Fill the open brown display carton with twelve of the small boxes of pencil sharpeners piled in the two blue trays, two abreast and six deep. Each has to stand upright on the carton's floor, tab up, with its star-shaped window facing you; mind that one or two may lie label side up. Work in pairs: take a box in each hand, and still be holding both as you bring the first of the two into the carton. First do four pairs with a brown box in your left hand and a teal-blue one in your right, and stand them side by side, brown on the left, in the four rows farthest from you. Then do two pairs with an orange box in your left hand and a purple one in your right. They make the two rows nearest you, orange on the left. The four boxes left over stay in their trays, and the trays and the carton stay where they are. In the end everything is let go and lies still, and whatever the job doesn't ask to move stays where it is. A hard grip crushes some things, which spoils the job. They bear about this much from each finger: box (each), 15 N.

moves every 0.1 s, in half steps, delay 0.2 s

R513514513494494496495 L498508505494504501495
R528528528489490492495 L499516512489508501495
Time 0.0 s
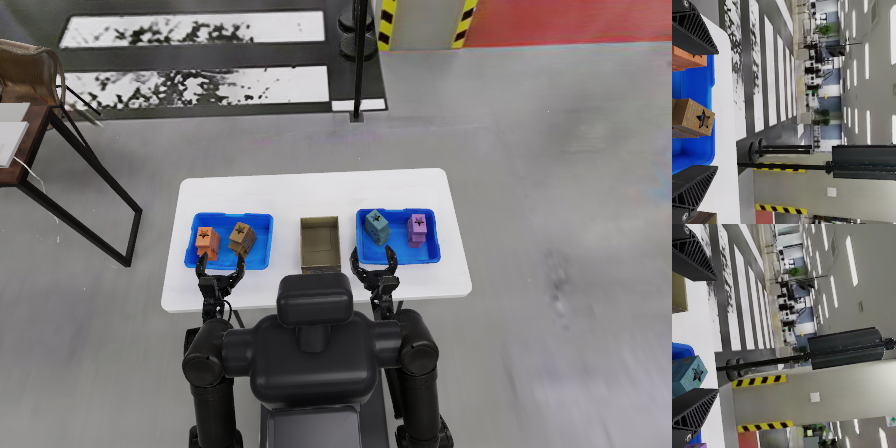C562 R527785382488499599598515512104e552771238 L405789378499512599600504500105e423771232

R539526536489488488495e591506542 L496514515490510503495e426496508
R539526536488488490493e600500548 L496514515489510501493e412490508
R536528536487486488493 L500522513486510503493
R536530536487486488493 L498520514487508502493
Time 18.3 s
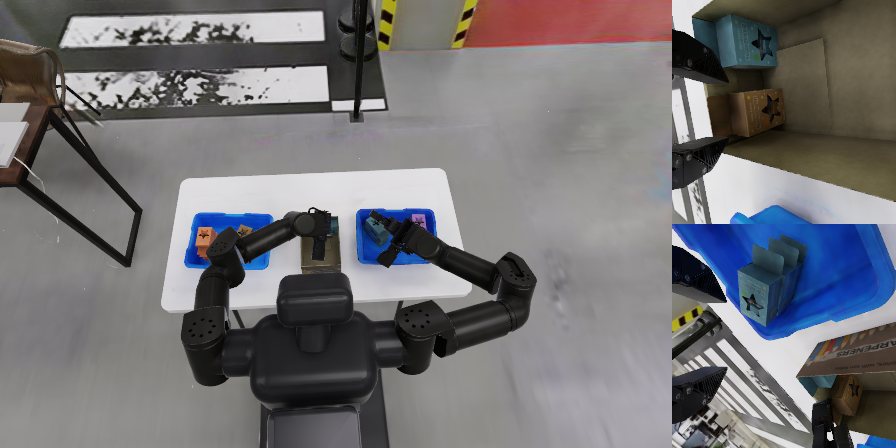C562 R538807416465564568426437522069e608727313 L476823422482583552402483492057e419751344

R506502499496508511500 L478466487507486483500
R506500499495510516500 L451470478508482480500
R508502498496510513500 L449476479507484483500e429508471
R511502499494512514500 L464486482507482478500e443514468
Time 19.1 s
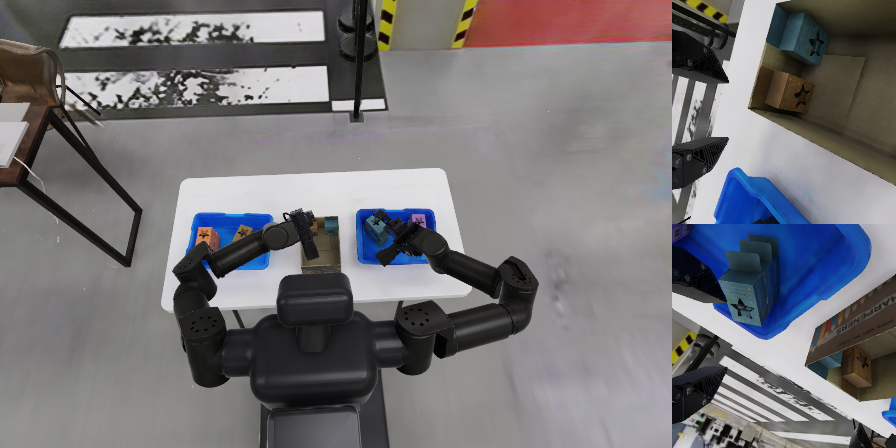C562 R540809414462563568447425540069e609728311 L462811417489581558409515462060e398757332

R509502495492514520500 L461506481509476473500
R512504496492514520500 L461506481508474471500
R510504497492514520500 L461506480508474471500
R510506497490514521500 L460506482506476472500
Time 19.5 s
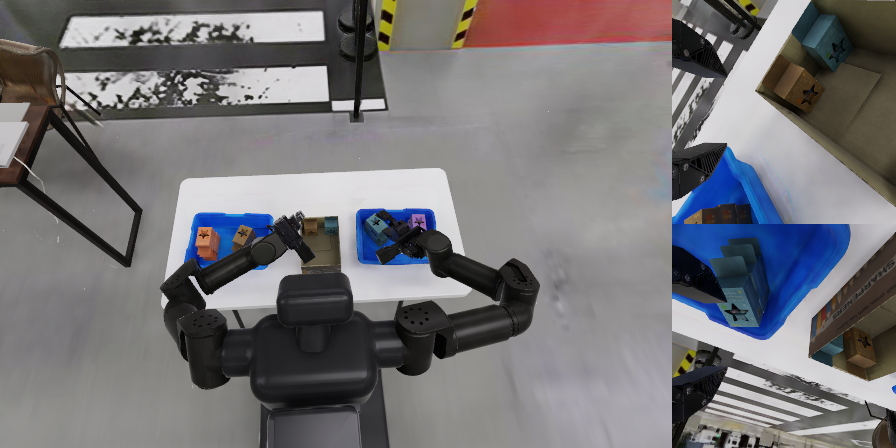C562 R541810413460561568464421549069e610728309 L454812414495578562423536448069e390762322

R510504497490514521500 L461506481505476470500
R513504498491516518500 L460504482505476470500
R510504497492514520500 L461506480505476470500
R510504497492514520500 L460506482505476470500
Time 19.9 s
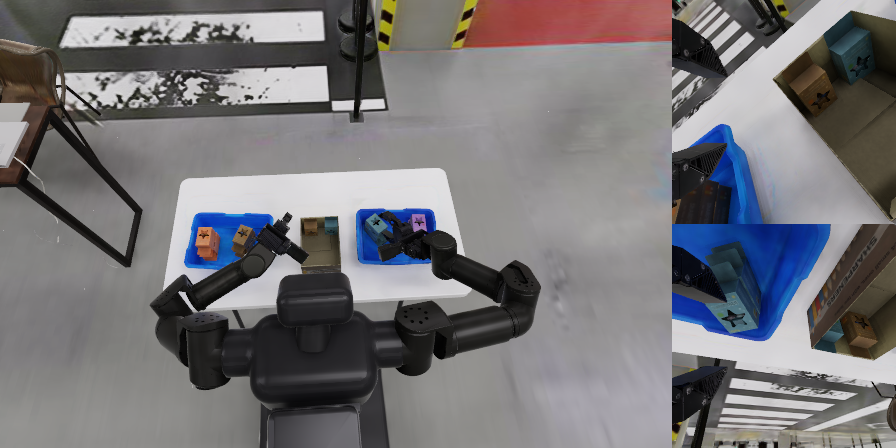C562 R542812412458560568482421558069e610728308 L446813411500576565443554438069e385766311

R513504498489514519500 L461506481504476469500
R510504497490514521500 L459506481504476469500
R511502499492514520500 L459506481503478470500
R510506497489514519500 L459506481503478470500
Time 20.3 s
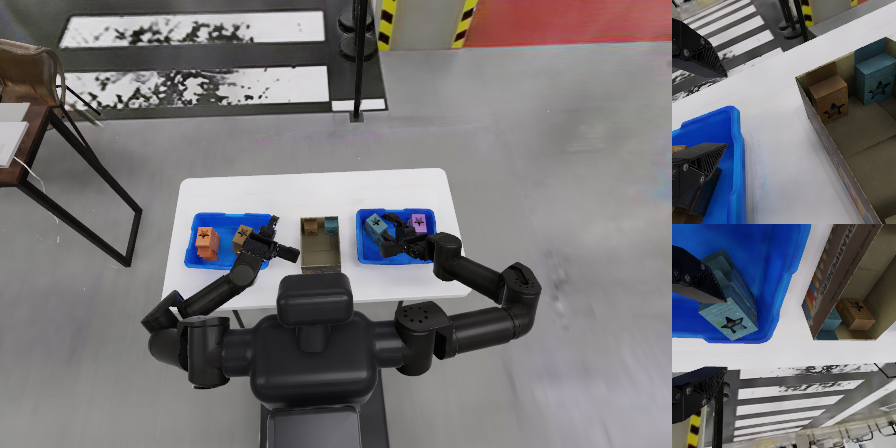C562 R543813411456558568500424565069e610728307 L438813407505572569469566432069e380767300

R510504497490514521500 L458502483503476470500
R510504497490514521500 L458504483503478470500
R511506499489514519500 L456502484503478470500
R509504500490514521500 L455504482502478468500e499506440
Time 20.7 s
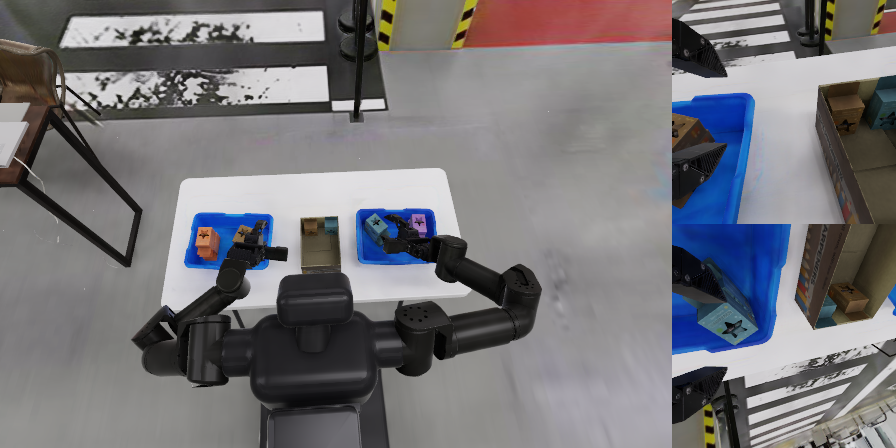C562 R544815410454557568518431570069e611728307 L430814404510569571496572431069e378768290

R509504500490514521500 L458502483502478468500e504508437
R510506497489514519500 L457504481500478469500
R508506498489514519500 L458502483502478468500
R506506499490512521500 L456502484501478466500
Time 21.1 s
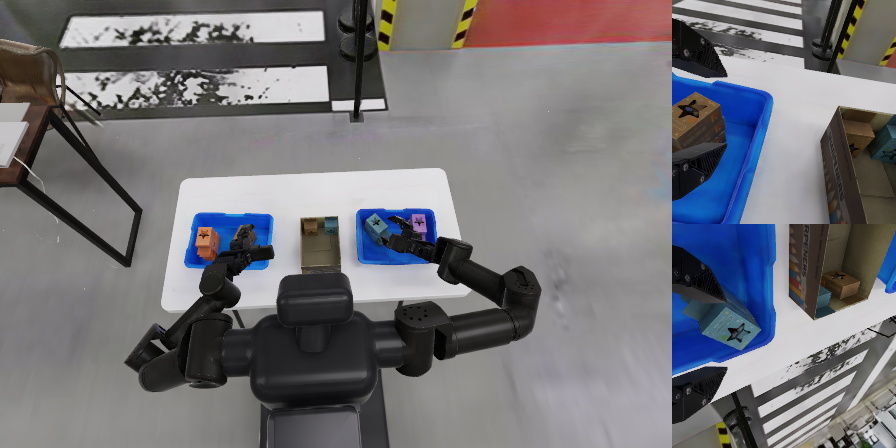C562 R546816409452556568535441573069e611729306 L422815401514566573524569432069e378769278

R507506501490512521500 L456504484499480467500
R507508501489514519500 L454504485500480469500
R506508499489514519500 L454508485499478467500
R504506500488512522500 L457508486499478467500
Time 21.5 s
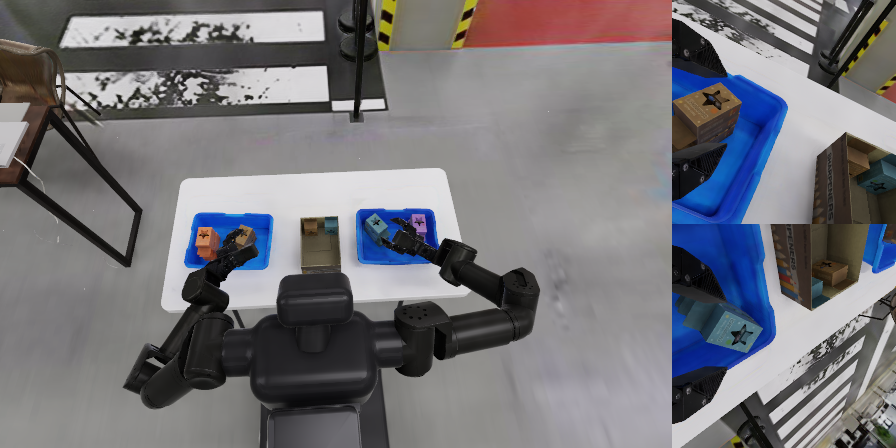C562 R547818408451554568550454573069e610730306 L414816397520562576550560437069e381770268

R506508499488512520500 L458508488497480468500
R507508501489512519500 L463508489496480466500
R503506501490512521500e498516492 L467508492497480468500
R503504501495508512500e498512492 L479506495500488482500
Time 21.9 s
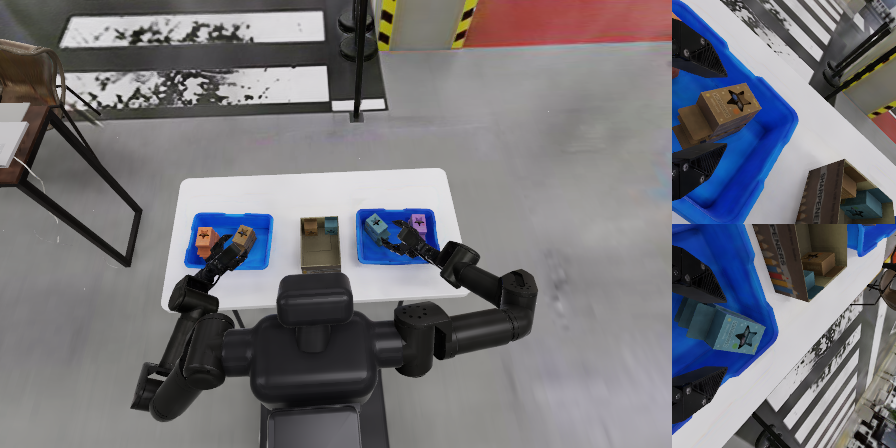C562 R547819408449553568562469572069e610731306 L407818395524559577572543445069e386773261

R503504501492508511500 L482506496499488480500
R504504503490510516500 L485508496497486472500
R504504503495506512500 L485506496499490480500
R503506501494506510500 L488504499499490480500
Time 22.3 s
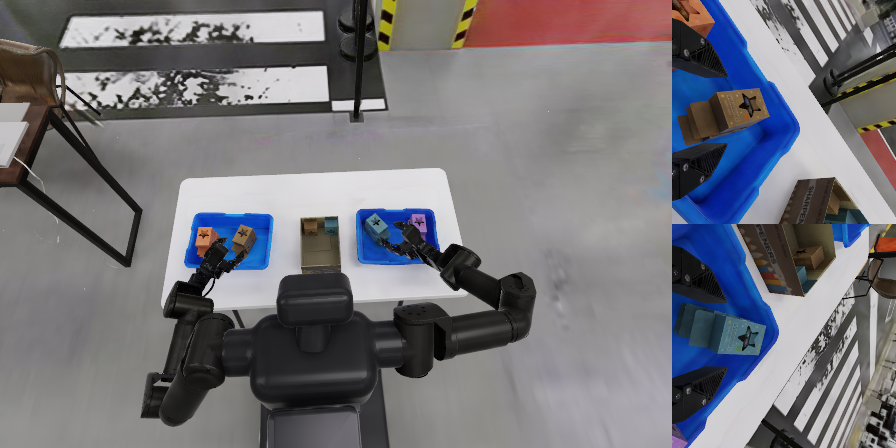C562 R548820408447552567570481569069e610733305 L404820393527556578583528452069e391775258

R501504502491510513500 L490508498496488475500
R501504502493508513500 L488508499496488479500
R502504504492508515500 L490508503497488477500
R504506503489512519500 L495510503495486469500
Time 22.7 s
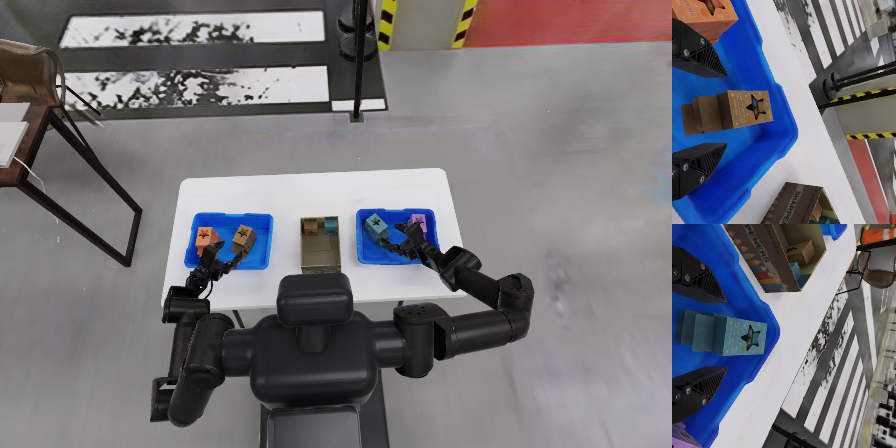C562 R548822407446551567574491566069e609735305 L402822392530553579589514457069e396778258

R504504503495508512500 L492508502496490479500
L493498504500496496500
R502498504 L495496503
R502496504 L498496501
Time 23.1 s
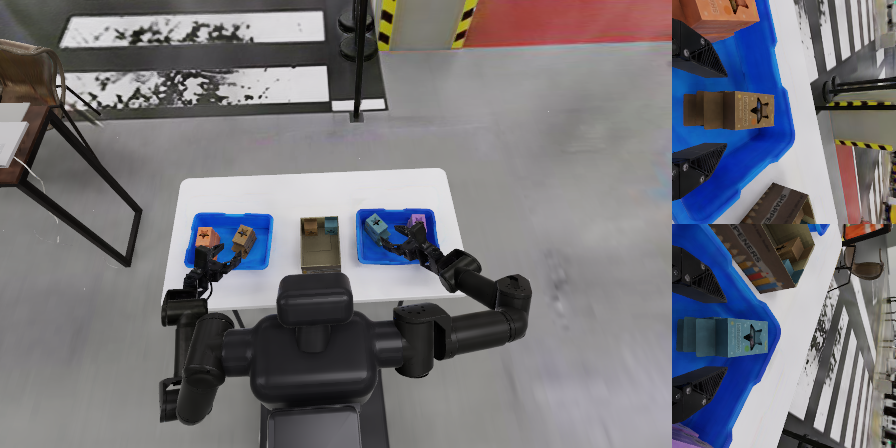C562 R548823407445550567578500563069e609736306 L402824392533551580593500462069e399779259

R502496504 L498496501
R502498504 L496498502
hold
hold
hold
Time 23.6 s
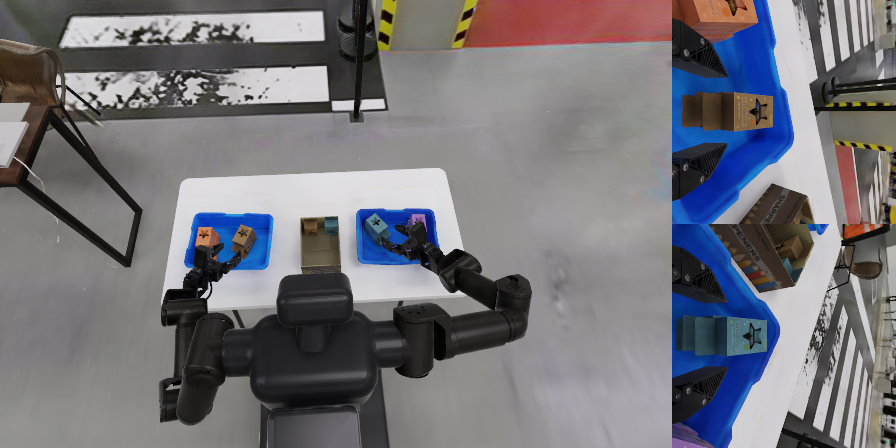C562 R548823408446550568578500563069e608737306 L402823393532551580593500463069e399780260

hold
R489516514500500500496 L506510512
R479534529 L513522525
R474542533499500498495 L518526531501500497495
R480542535499500498493 L518526531502500499495
R488524522500500500494 L518528531500500500493
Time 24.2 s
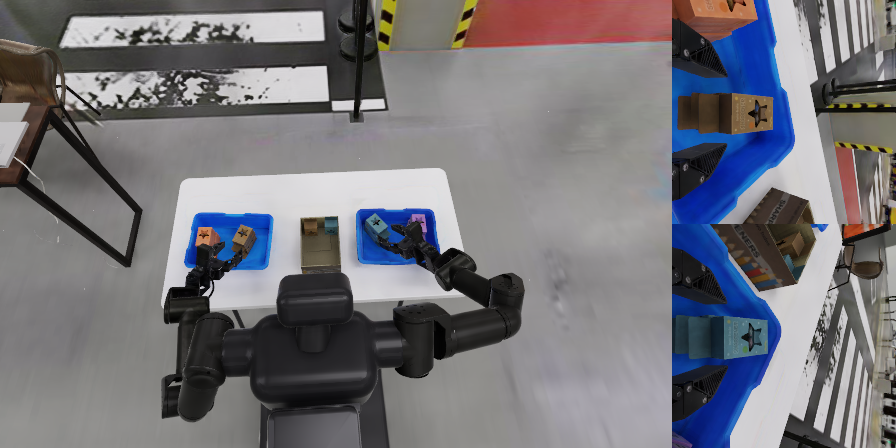C562 R544829412446550567578500563065e606741309 L403827397532550581593500463069e400781263

R500506509 L520528530499500498493
R504498503502500499493 L512514519500500500493e492500520
R501498502500500500493 L507504505500502500493e489496505
R503500501499500498493 L503500501500502500493
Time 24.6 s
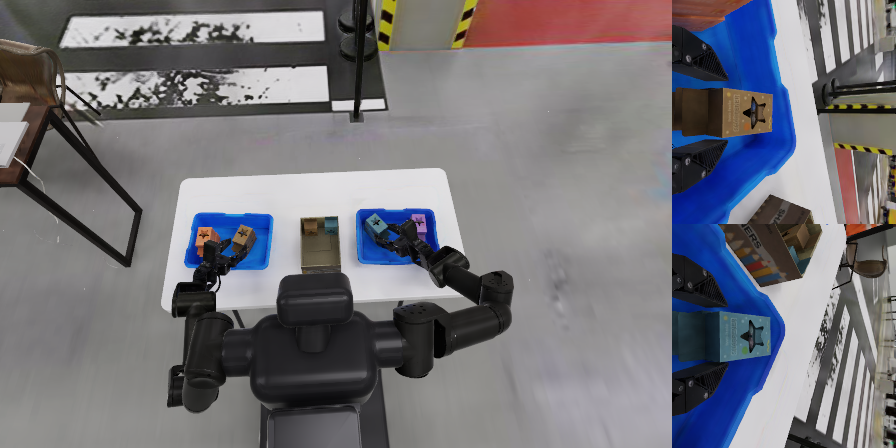C562 R543832415445550567578501563059e603745312 L406831402531550581593500464060e401782268

R503500501499500498493 L503502501500500500493
R501498502502500499493 L503500501500500500493
R501500502500500500493 L504500500500502500493
R502500499500500500493 L502500499500502500493
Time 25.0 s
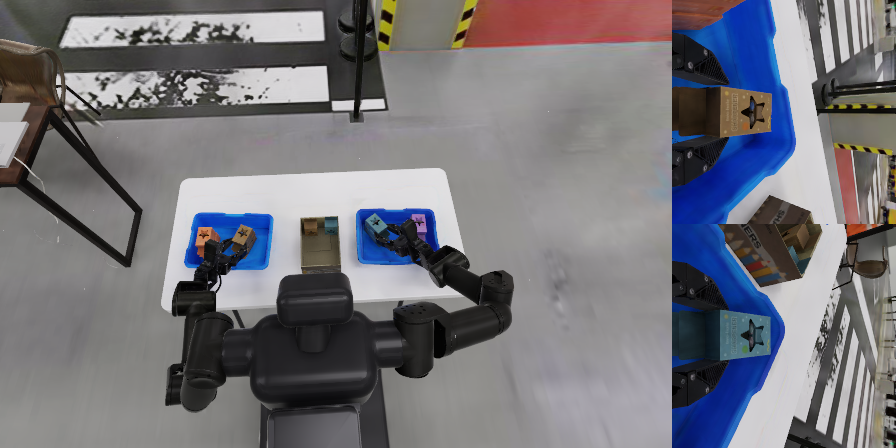C562 R543831415445550567578500563050e603745312 L406831402531550581593500464052e400782268

R502500499500500500495 L500500500500500500493
R500500500500500500495 L500500500500500500495
R500500500500500500506 L500500500500500500495
R500480500 L500480500500500500506
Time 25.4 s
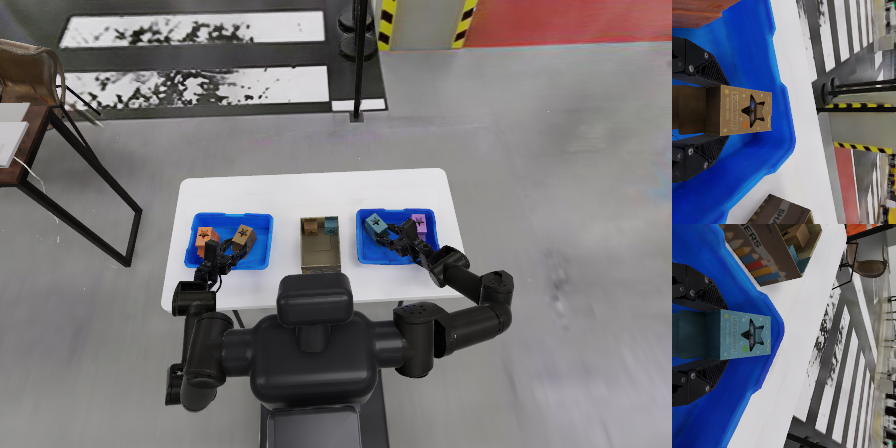C562 R543832415445550567578500563050e603744312 L406831402532550581593500463050e400782268

R498460501 L500460500
R481436503509494487500 L515444504504506512500
R462426499513488473500 L531442504506512521500
R445426498513488473500 L540452504507512523500
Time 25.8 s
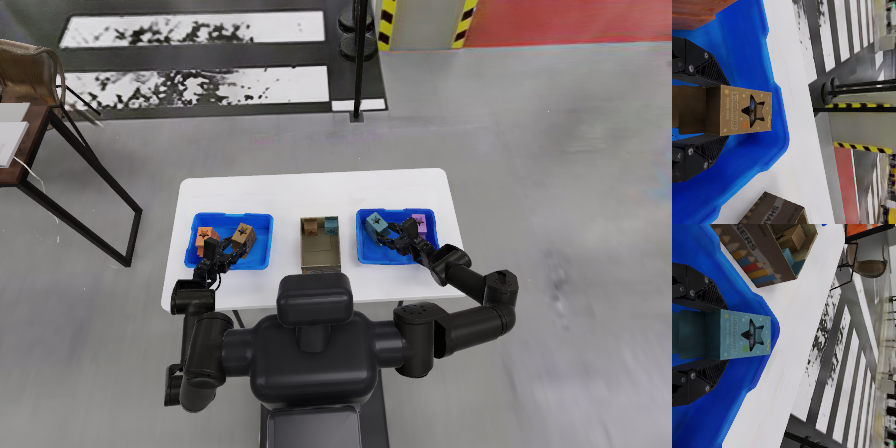C562 R543826414447552568577495564050e605740311 L407825402531551580593503462050e399781268

R444432499512488476500 L535468503505510520500
R449444497511488481500 L531476500504510516500
R452446498510490479500 L518484500505510518500
R449450497510488475500 L512492501505512520500
